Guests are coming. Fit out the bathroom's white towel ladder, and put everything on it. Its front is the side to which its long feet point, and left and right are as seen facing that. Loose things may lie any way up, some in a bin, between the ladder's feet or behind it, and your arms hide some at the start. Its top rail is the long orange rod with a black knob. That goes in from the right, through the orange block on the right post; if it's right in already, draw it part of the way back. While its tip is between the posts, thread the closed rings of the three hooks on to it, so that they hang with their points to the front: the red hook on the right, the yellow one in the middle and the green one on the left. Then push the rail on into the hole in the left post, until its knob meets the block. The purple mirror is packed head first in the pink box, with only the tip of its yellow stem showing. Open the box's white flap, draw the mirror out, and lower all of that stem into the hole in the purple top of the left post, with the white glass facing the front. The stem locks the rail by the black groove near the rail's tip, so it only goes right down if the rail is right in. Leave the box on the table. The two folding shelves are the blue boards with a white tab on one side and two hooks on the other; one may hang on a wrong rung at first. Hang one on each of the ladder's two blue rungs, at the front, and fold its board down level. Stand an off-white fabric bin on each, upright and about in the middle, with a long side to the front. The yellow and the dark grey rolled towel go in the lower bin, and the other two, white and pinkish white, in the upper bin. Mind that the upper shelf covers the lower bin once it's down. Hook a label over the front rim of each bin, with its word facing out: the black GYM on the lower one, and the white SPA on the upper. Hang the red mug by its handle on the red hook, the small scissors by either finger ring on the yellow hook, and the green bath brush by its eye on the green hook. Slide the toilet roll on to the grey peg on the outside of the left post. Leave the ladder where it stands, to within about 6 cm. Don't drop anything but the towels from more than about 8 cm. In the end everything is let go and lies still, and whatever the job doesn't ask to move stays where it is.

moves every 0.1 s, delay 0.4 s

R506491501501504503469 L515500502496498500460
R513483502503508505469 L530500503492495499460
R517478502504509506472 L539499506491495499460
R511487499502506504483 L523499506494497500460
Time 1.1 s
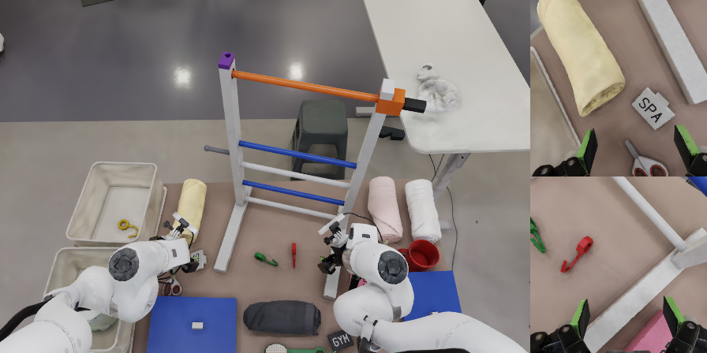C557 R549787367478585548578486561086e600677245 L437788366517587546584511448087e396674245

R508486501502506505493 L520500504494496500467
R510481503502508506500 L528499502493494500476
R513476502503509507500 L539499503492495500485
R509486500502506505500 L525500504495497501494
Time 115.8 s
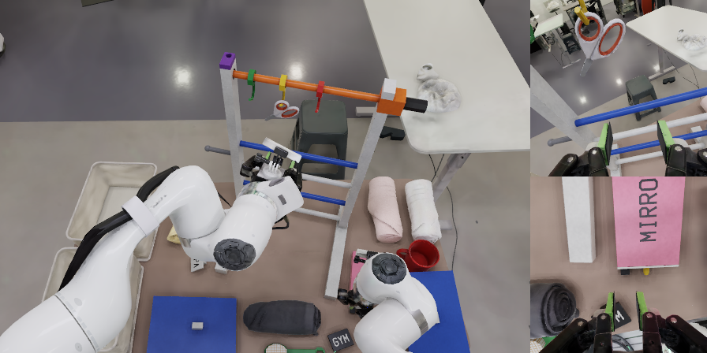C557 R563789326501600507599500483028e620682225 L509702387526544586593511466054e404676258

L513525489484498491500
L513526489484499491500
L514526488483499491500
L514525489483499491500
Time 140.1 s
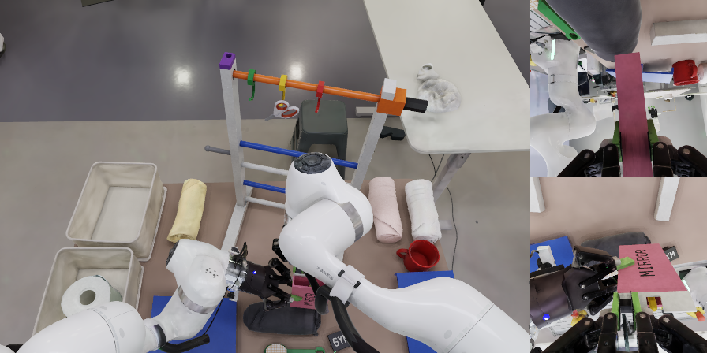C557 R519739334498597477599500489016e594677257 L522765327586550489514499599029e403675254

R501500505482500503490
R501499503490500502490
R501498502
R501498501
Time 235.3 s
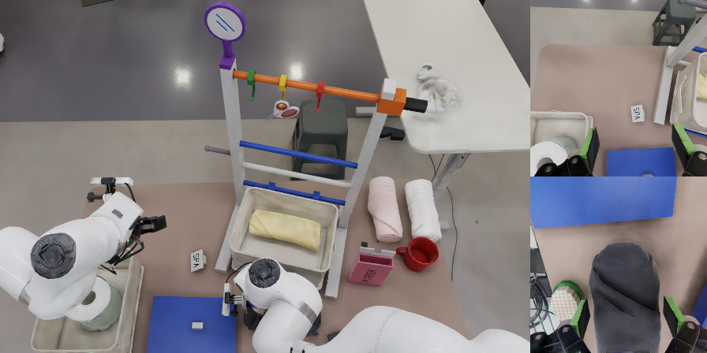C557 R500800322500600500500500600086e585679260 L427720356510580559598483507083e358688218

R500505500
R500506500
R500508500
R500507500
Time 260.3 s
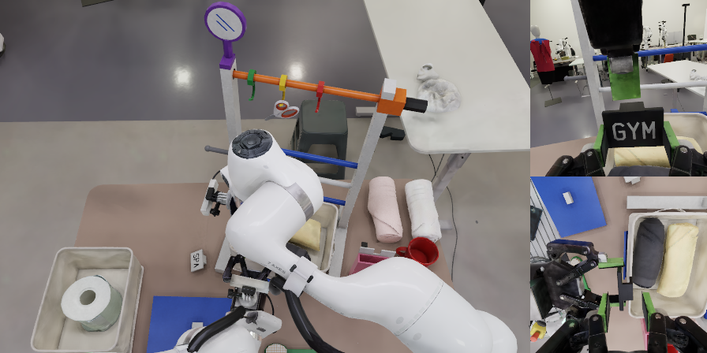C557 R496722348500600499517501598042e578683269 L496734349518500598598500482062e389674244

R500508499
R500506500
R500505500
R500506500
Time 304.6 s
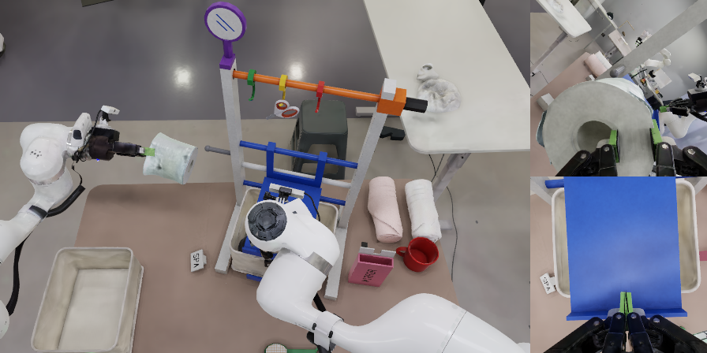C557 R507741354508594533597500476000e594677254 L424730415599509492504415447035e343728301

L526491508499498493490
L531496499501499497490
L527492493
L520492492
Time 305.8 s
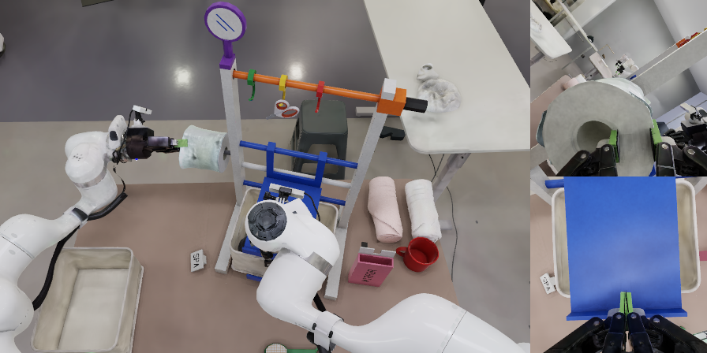C557 R507741354508594533597500476000e594677254 L447729421599488496487413452035e349736309

L504498500
L504499500
L503499500
L501497501
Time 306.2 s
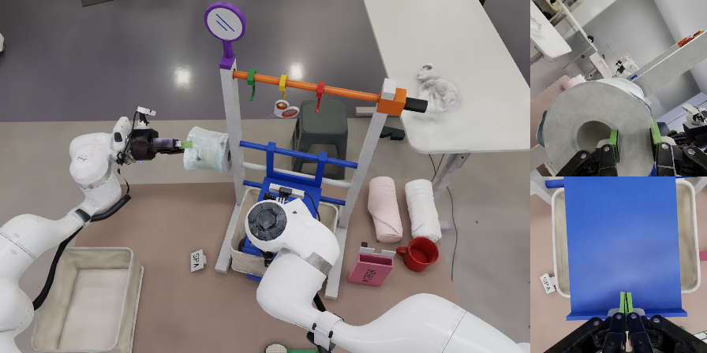C557 R507741354508594533597500476000e594677254 L450729421599488496487413452035e349736309

L499497501
L498496502
L498496502
L498496502
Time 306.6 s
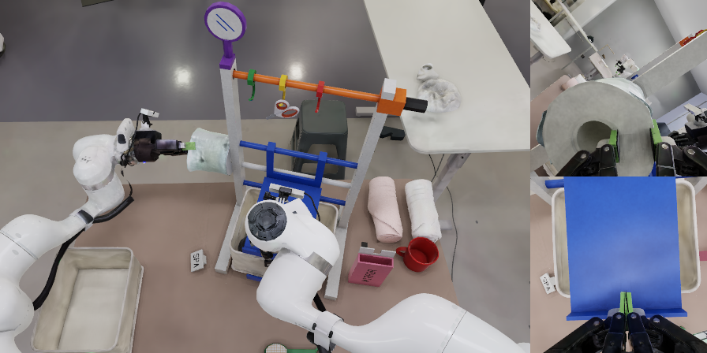C557 R507741354508594533597500476000e594677254 L452730420599488496487413452035e349736309

L499497501
L499498500
hold
hold
hold
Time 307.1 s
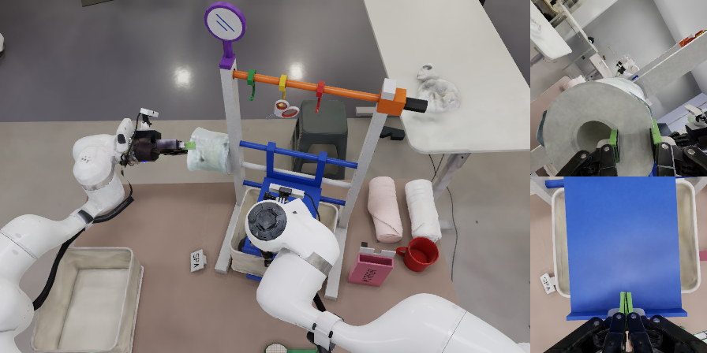C557 R507741354508594533597500476000e594677254 L452730420599488496487413452035e349736309

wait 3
L500500500500500500515
L500500500500500500515
L500500500500500500515
L500500500500500500509
hold
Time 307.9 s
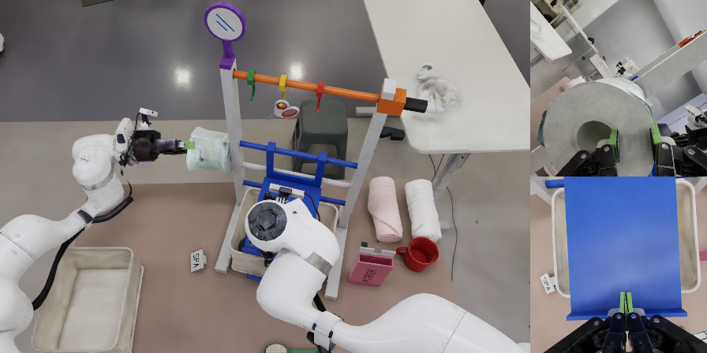C557 R507741354508594533597500476000e594677254 L451729420599488497487413452035e349736309

hold
hold
hold
hold
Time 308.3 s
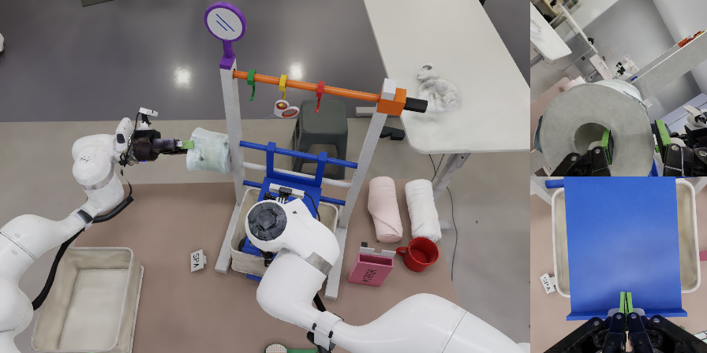C557 R507741354508594533597500476000e594677254 L451729420599487497487413451050e349736309

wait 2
L485502501
L471504501
L471504500
L477503490499500505490
L481501483498498509491
L480499482499498509493
L482500476499498510500
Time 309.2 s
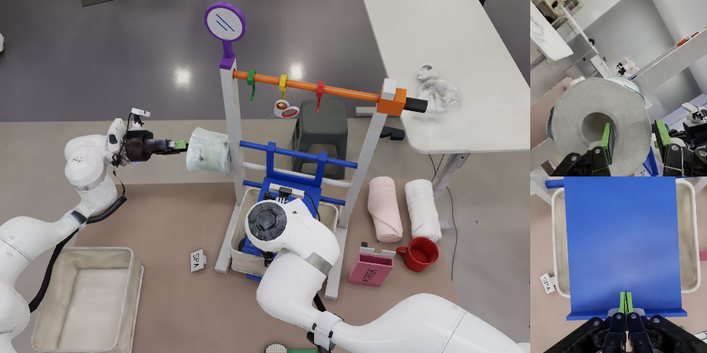C557 R507741354508594533597500476000e594677254 L444730421599487497487414451050e346736307

L491502473498498512500
L492500474498497512500
L487499471498497512500
L487502470497497513500
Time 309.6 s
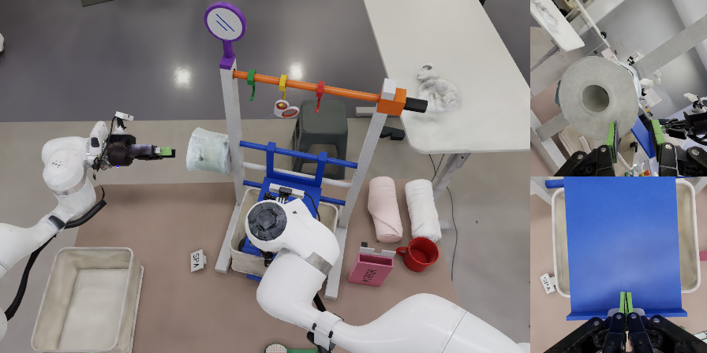C557 R507741354508594533597500476000e594677254 L435730414600498499498412452040e340729298

L491502473498497512500
L490501472498497512500
L489504470497496513500
L490504474498497511500
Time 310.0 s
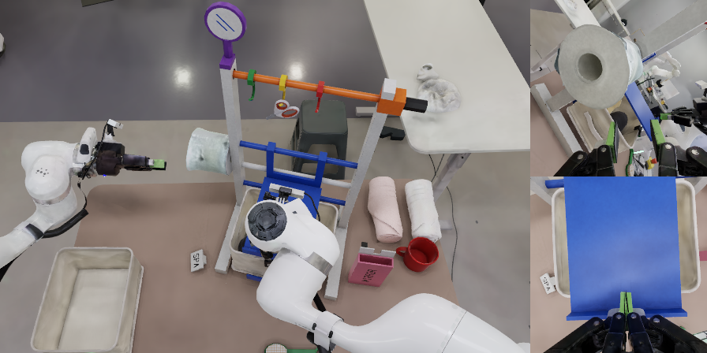C557 R507741354508594533597500476000e594677254 L430731403599516502515412455040e336717286

L491502472498496512500e505477465
L491505471497496513500
L491505475498496512500
L491505474498496512500
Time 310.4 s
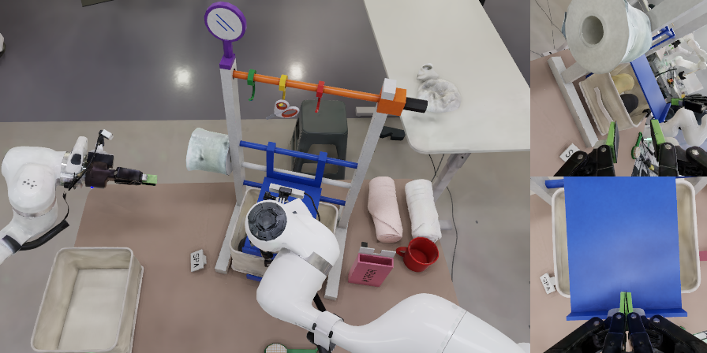C557 R507741354508594533597500476000e594677254 L426732391594534506533415459040e337705271

L491507472497496513500
L492506476498497511500
L491506475498497512500
L491511473497496514500
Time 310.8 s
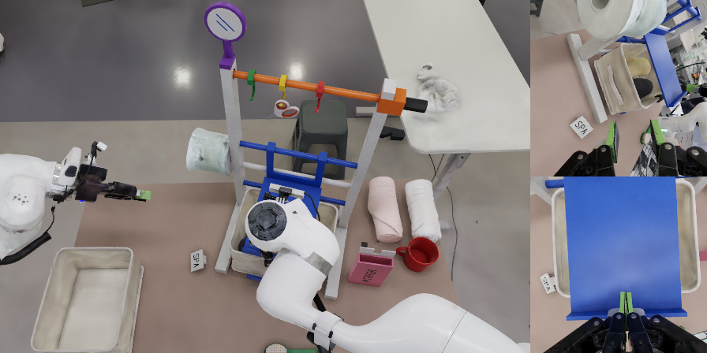C557 R507741354508594533597500476000e594677254 L422733381587548509548420463040e340697258

L493508478498496512500
L492508478497496511500
L490512475496496514500
L493508480497497511500
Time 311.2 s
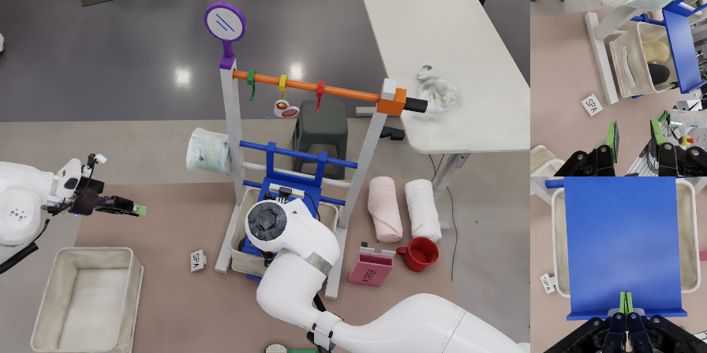C557 R507741354508594533597500476000e594677254 L419737370576564511564430469040e345691246

L492508481498496511500
L489515477496496514500
L488517469495495519500
L488515470496494518500
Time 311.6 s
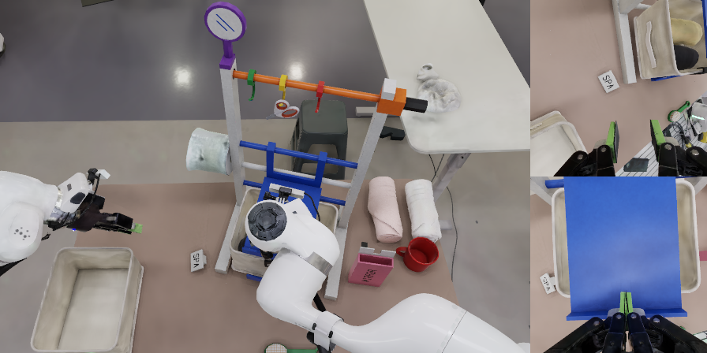C557 R507741354508594533597500476000e594677254 L415741360562578512578442476040e350688235

L487516472496494517500
L488517473495495517500
L492509484497497510500e512497490
L494507488498497509500e511497491
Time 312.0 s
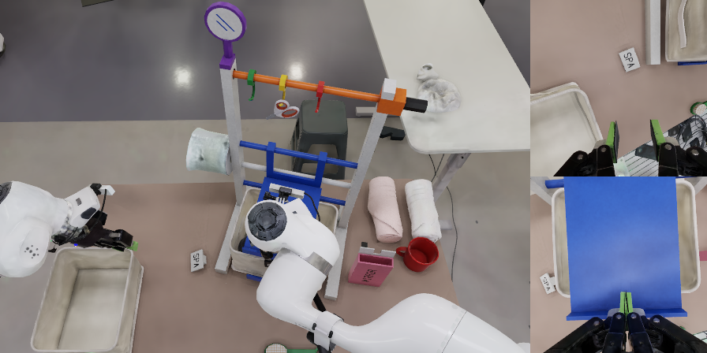C557 R507741354508594533597500476000e594677254 L411748350543590510590459485040e356686227

L491510486497496510500
L492511484497497511500
L496504492499498506500
L495504493499498505500
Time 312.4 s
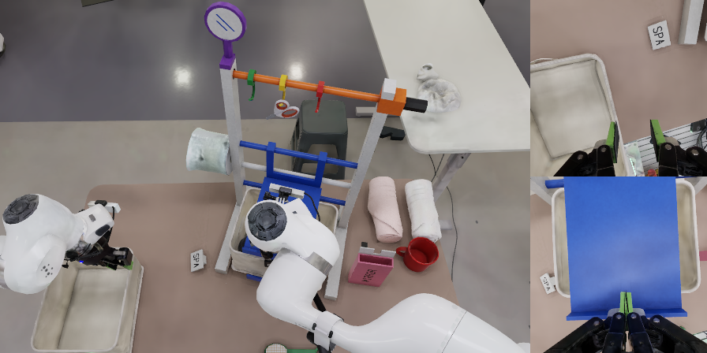C557 R507741354508594533597500476000e594677254 L408753341525597507597476491040e360686221

L496505492499498505500
L496505492499498506500
L496503494499498504500
L496502494499499504500
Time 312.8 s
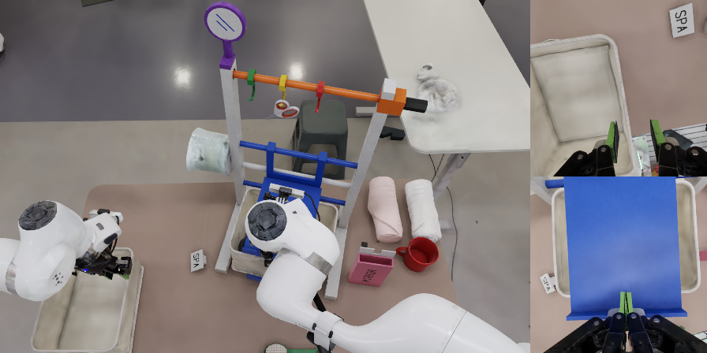C557 R507741354508594533597500476000e594677254 L404757336512599503599488496040e364685219

L497502494499499504500
L497503494499498504500
L497502495499499504500
L498501498
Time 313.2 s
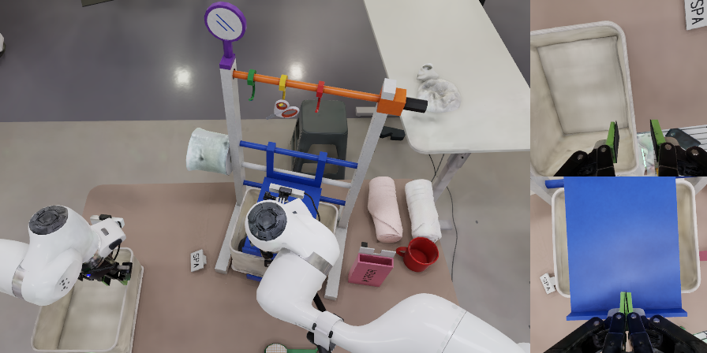C557 R507741354508594533597500476000e594677254 L403759333505600502600495499040e365685218

hold
hold
hold
hold
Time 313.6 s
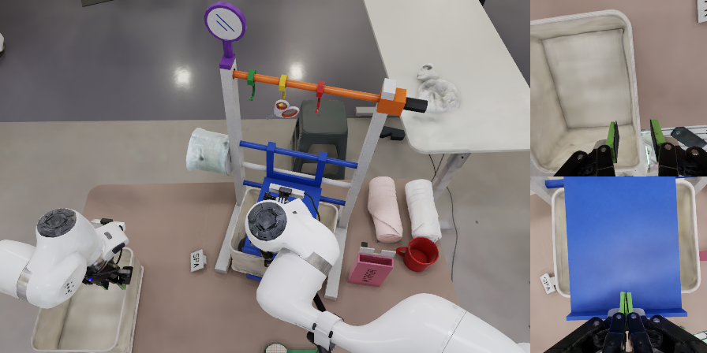C557 R507741354508594533597500476000e594677254 L402761331500600500600500500040e366685217

L501513497
L502527493
L503524494
L501518498
L499515500
L500521500
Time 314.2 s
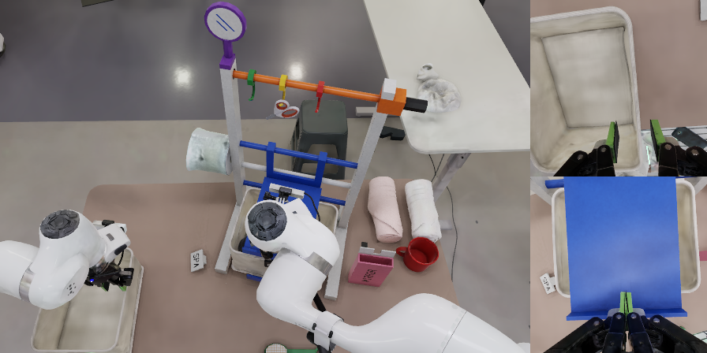C557 R507741354508594533597500476000e594677254 L402762330499600500600501500040e366684217

L501514501
L500508501
L499508500
L500511500
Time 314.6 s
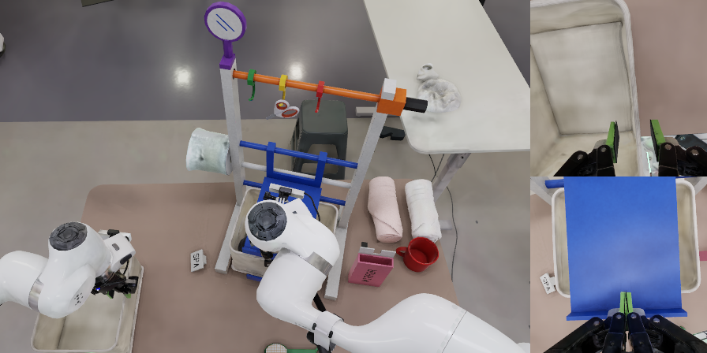C557 R507741354508594533597500476000e594677254 L403773328499600500600501500040e366685217

L500509501
L500507501
L500507501
L500507500
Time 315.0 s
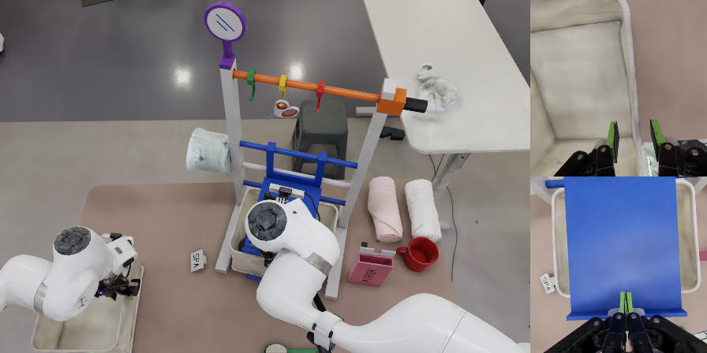C557 R507741354508594533597500476000e594677254 L403776328499600500600501500040e366684218

L500506500
L500503500
hold
L500500501501500500460
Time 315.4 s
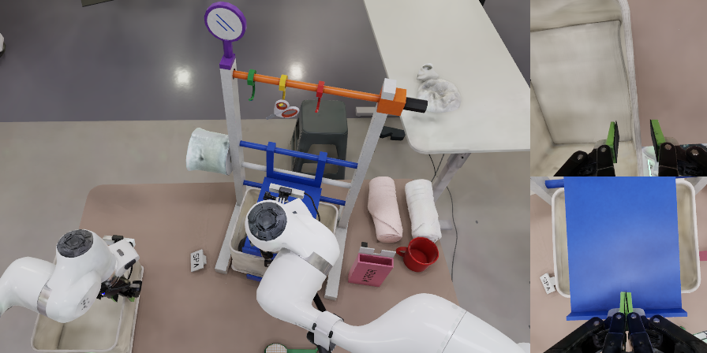C557 R507741354508594533597500476000e594677254 L403780329499600500600501500040e367684219

L500500501501500500460
L500500500500500500463
L500500500500500500472
L500500500500500500482
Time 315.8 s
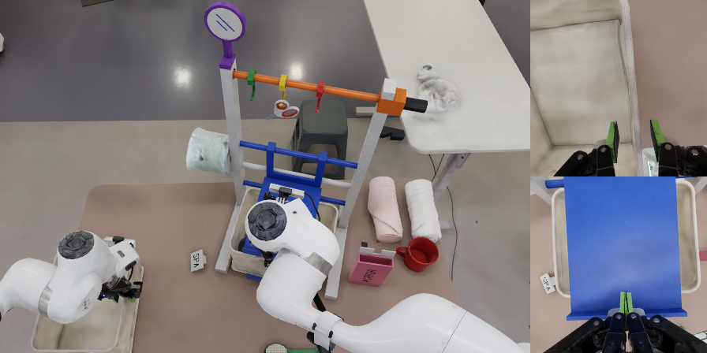C557 R507741354508594533597500476000e594677254 L403781329499600500600501500038e367683219

L500500500500500500491
L500500500500500500494
L500500500500500500494
L500500500500500500494
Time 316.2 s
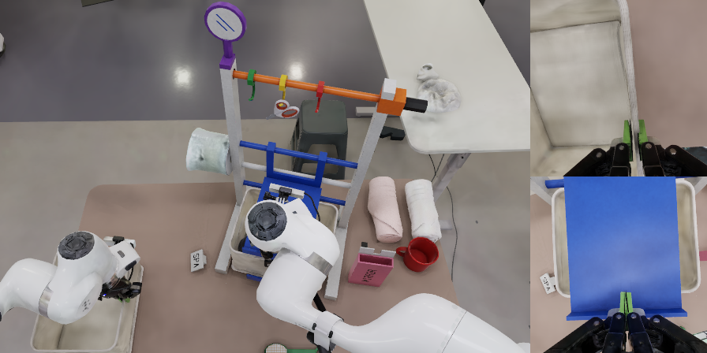C557 R507741354508594533597500476000e594677254 L403781329499600500600501500009e367683219

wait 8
R515502504501499501540 L500490500
R529503508501499501540 L500481499
R538504510501498501540 L501474499
R523502505500498501540 L501482499
R522503505501498501540 L505482501500503500494
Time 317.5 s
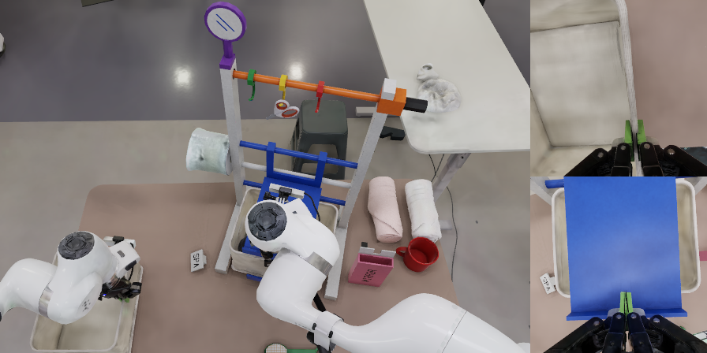C557 R508741354508594533597500476001e594677254 L403781329499600500600501500006e367684219

R528504507501498501540 L509478502500505500494
R537504509501498501540 L510471502500505500494
R524503505501499501535 L506480500499504500494
R522504504501499501525 L511482501499507500494
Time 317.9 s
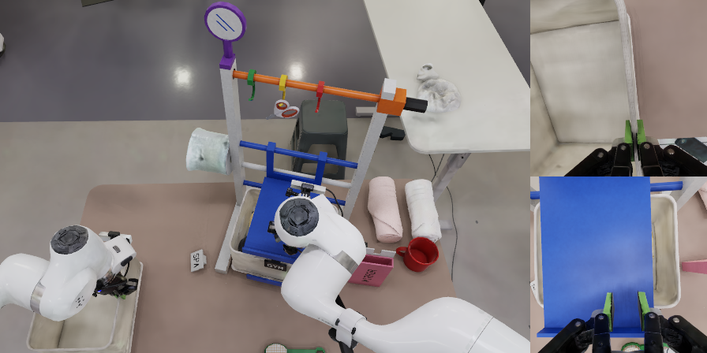C557 R520742357506594534598502478037e601677250 L403773329499600501600501499006e366685217

R527506506501498501516 L517478503500510500494
R537506509501498501506 L521470505500511501494
R524504505 L513480503500507501494
R521506503502499500500 L513482503500508500494
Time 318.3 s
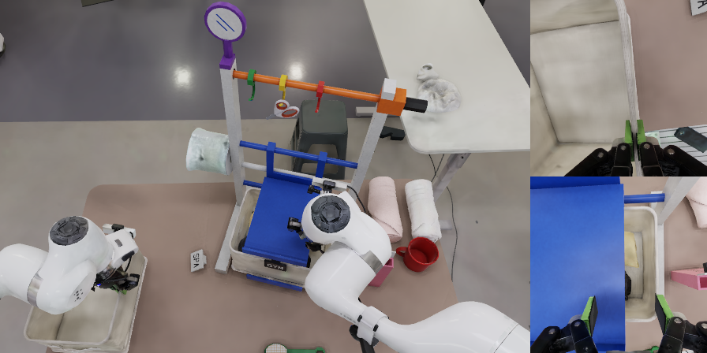C557 R531743360503594535598504480070e607677246 L406765329499600501600501493006e365685217

R527509505502498500500 L516478503500510500494
R537511507502498501500 L521470503500511500494
R524507505 L514479502499508501494
R520509504501499500500 L513482502500508500494e509495506
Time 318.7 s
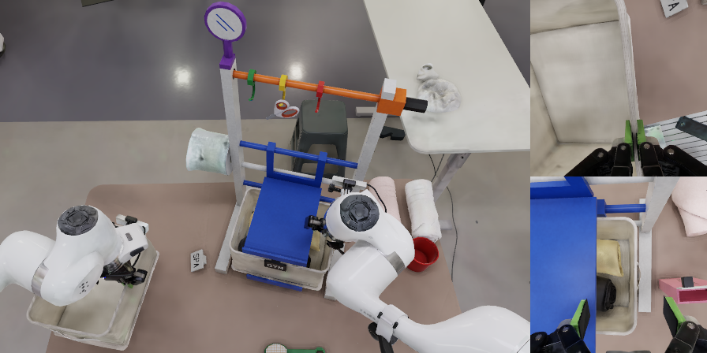C557 R543746363501593536598505482086e612678242 L413756331499600501598501478006e365683221

R525513506502499500500 L516479502500510500494e509495507
R535516508502498500500 L521471503501511500494
R523510504 L514481502499508501494
R518510505 L514482502500508500494
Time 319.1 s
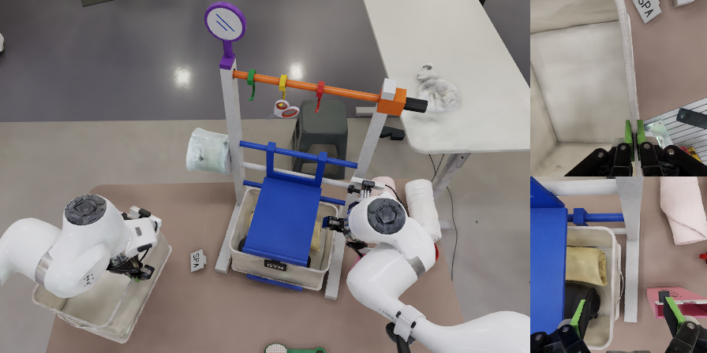C557 R554749365499593538598507484086e616679239 L419747332499600502594502466006e365682225

R523513509501499500500 L517479502500510500494
R532519513502498500500 L522472502501511500494
R521513509 L514481501500507501494
R515512511 L514483501500508500494
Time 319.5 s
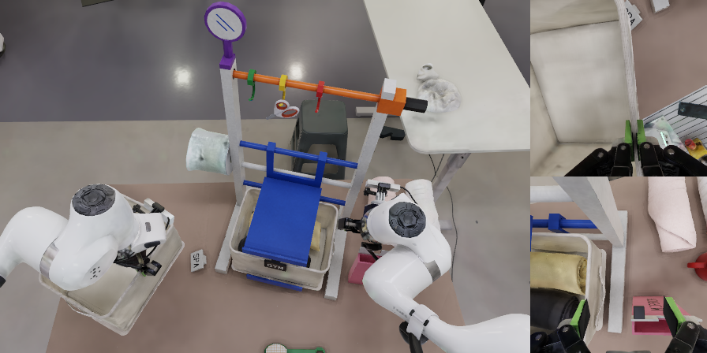C557 R565754367499592539599507486086e619680236 L426738333499600503588502453006e368681228

R518514518499499498500 L516480501500511500494
R525520524 L522474501500512500494
R515512516 L515483501500507501494
R511511516499498499500 L515485501500507500494
